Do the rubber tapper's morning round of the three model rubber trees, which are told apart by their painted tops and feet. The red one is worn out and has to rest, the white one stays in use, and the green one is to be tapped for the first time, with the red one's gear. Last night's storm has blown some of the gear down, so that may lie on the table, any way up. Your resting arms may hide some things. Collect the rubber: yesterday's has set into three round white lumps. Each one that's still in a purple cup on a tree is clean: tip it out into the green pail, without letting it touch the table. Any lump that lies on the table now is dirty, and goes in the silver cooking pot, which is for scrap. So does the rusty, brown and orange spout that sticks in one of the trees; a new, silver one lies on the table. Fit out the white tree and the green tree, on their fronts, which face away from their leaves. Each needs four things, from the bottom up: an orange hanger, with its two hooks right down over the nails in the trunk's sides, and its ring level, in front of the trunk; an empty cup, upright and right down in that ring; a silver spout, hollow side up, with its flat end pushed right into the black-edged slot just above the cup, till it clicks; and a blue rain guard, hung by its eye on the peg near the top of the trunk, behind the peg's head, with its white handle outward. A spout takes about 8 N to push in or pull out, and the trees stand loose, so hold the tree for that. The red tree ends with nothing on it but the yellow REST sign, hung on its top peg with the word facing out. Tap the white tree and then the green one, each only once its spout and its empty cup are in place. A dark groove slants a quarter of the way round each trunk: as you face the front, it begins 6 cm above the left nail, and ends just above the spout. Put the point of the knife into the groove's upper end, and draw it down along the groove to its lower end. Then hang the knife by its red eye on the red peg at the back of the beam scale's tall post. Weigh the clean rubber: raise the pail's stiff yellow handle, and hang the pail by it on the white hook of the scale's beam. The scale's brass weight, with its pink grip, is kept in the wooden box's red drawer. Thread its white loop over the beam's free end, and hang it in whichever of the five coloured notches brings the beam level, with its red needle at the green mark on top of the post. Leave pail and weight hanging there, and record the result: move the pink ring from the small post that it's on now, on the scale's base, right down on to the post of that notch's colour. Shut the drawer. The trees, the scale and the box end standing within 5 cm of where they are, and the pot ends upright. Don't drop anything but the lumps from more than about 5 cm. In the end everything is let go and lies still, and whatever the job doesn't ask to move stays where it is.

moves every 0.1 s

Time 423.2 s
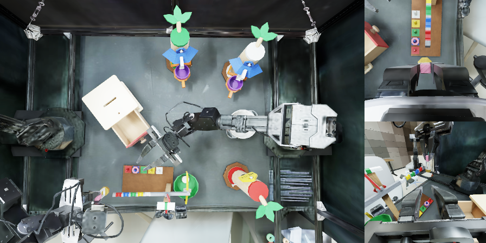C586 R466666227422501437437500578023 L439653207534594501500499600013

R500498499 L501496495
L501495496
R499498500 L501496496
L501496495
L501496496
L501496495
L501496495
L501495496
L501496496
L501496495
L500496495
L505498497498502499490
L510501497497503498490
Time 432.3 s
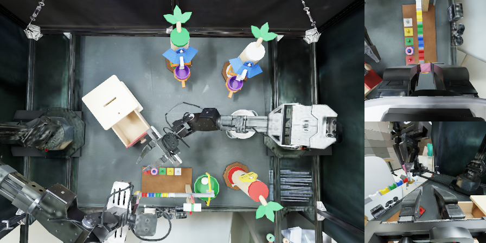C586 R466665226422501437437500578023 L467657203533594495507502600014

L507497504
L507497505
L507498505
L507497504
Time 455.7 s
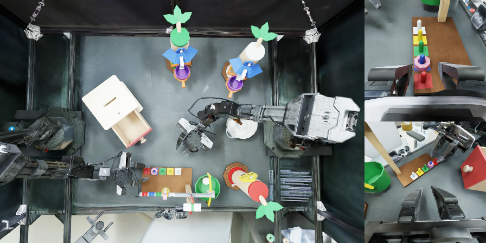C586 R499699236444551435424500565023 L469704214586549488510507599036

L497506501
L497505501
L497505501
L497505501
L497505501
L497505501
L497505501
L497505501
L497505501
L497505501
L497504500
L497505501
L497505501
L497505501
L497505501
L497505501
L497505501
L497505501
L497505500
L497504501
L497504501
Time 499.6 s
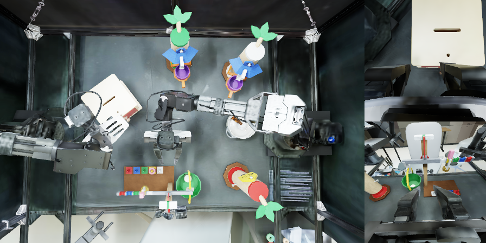C586 R489675226498534406400501502035 L437670260469586540422500438042

R498497503
R498496502
R499498502
R499498502
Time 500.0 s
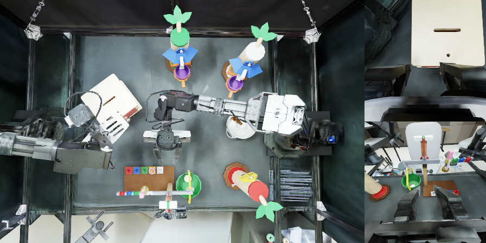C586 R488674226498534406400500502035 L437670260469586540422500438042

R499498502
R499498502
R499498502
R500499502
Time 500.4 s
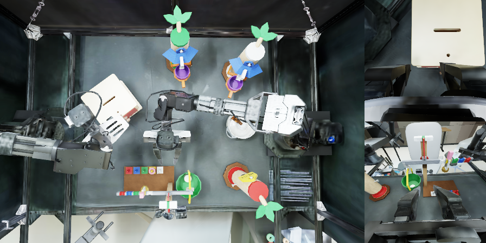C586 R488674226498534406400500502035 L437670260469586540422500438042

R500499502
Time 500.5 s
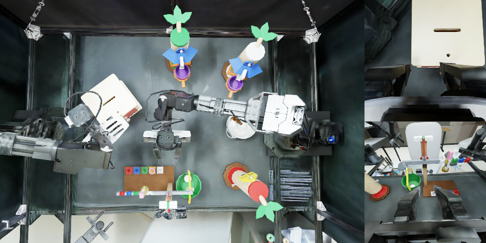C586 R488674226498534406400500502035 L437670260469586540422500438042

done
